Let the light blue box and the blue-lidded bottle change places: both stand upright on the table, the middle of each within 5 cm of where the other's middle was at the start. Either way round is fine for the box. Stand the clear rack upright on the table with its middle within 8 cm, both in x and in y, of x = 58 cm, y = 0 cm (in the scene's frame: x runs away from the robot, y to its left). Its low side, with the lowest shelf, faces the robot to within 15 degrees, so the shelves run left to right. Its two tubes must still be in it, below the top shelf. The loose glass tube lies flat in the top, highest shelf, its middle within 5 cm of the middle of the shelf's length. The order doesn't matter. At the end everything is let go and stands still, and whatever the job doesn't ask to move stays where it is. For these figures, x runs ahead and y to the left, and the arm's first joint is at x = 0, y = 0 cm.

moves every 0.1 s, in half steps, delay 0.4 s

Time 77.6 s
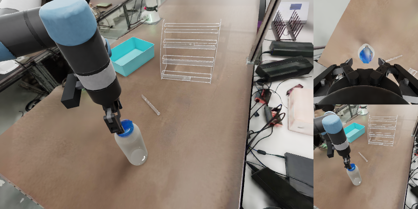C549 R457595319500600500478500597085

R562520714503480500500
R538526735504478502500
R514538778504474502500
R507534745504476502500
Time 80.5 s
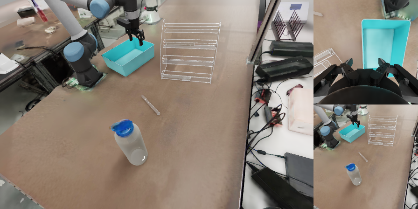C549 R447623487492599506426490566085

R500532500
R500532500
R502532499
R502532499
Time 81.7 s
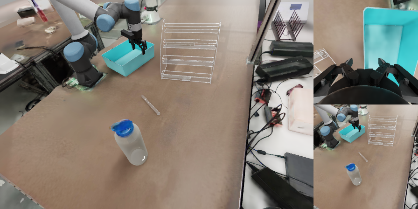C549 R448639487492599507425489566084

R497520500500500500490
R499518498
R500518500
R500522500
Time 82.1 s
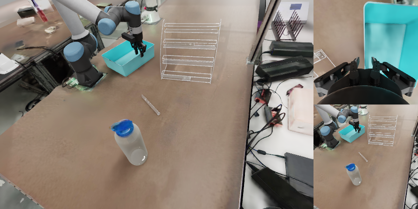C549 R448643487492599507425490566037

R498514501
R498512501
R498510501
R500510500
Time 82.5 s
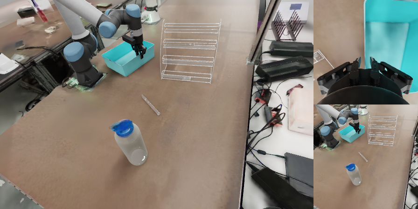C549 R448647486492599507425490566032

R500506500
R500502500500500500468
R498500501500500500468
R498498501500500500470
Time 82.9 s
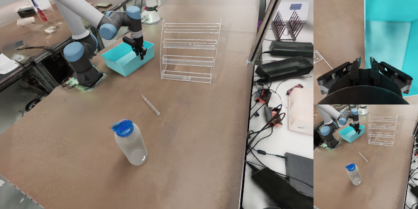C549 R448649486492599507425490566032

R498498501500500500485
R500496500
R500496500
R500492500
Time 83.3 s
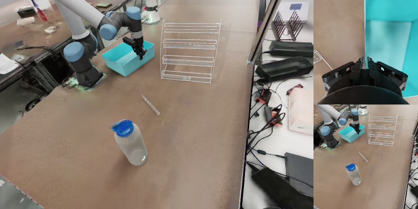C549 R448649487492599507425490566009

R500488500
R502478499
R503470500
R504468499
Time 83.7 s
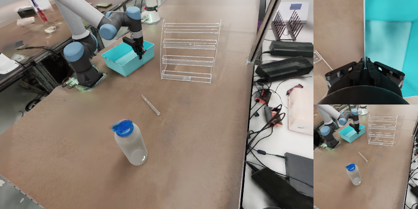C549 R447649487492599507425489566004

R504478499
R504488499
R504494499
R504496499
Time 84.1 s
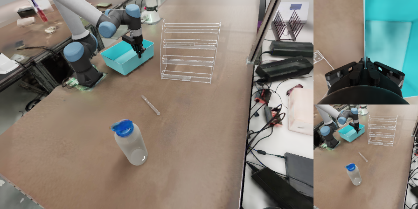C549 R447646487492599507425489566004

R504496499
R503496500
hold
hold
hold
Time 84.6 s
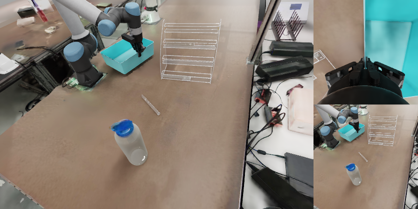C549 R447644487492599507425489566004

R506498485
R518492443500502500497
R528484385500506500497
R532478330500510500497
R519472293500512500497
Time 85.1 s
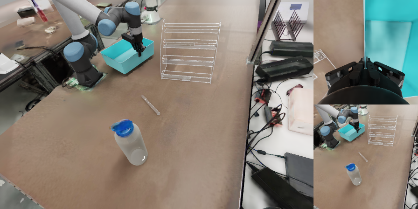C549 R448644486492599507425490566004

R498470274500512500497
R474468276500512500497
R456472299500510500497
R453476341500510500497
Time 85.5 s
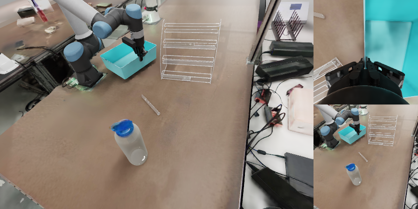C549 R452641464493599507428490569004

R463486400
R481494456
R494498490
hold
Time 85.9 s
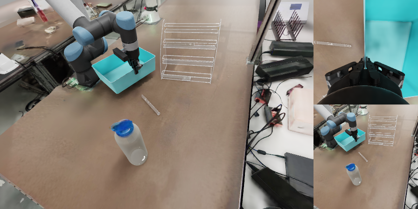C549 R448635426493599508433490574004

hold
hold
hold
R502498475
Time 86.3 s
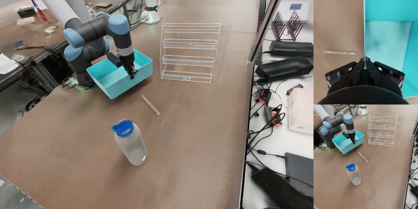C549 R445634417493599508435490575004

R506498401500504500497
R500500301500508500497
R474508211500512500497
R471510294500508500497
R436520272500508500497
R393534245500510500497
R403532276500510500497
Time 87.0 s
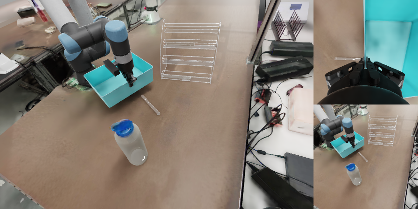C549 R445633394494599508437490577004

R386540314501508502497
R383542339501506502497
R375542339501506502497
R441522432
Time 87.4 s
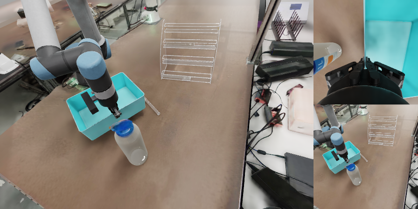C549 R431637348495600508442490581004

R484508484
R498504501
R498504501
R498504501
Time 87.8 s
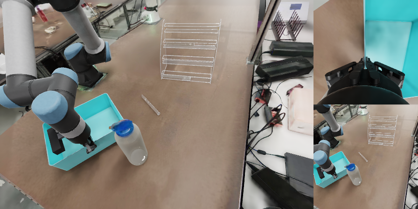C549 R412643320494599509445489583004

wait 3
R500514500
R500522500
R500522500
R500516503
R500512503
R500510503
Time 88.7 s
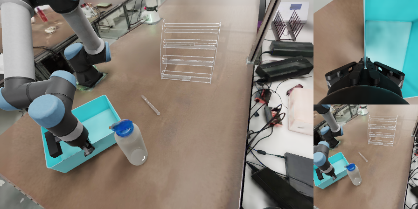C549 R411645319494599509445489583004

R500506500
R500504500500500500540
R500502500500500500540
R500502500500500500540
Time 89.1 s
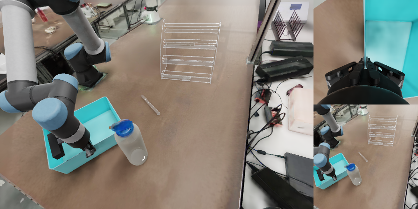C549 R411648319494599509445489583004

R501502502500500500540
R500498500500500500540
R500494500500500500540
R500482500500500500535
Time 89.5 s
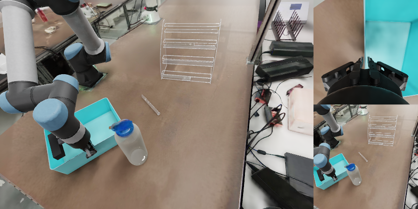C549 R411648319494599509445489583022

R500470500499500498523
R502462499499500498512
R502460499
R502460496
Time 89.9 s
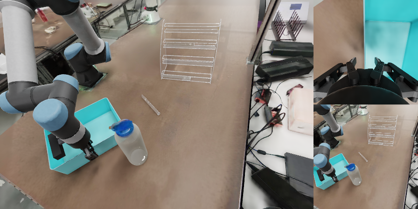C549 R411648320494599509445489583068

R502460496
R502474496
R502484499
R502492499
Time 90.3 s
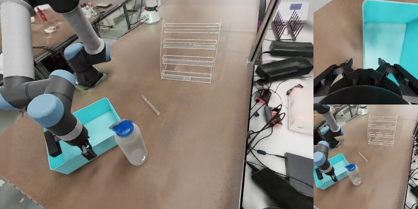C549 R411643320494599510445489583085

R502492499
R502494499
R502494499
R502496499
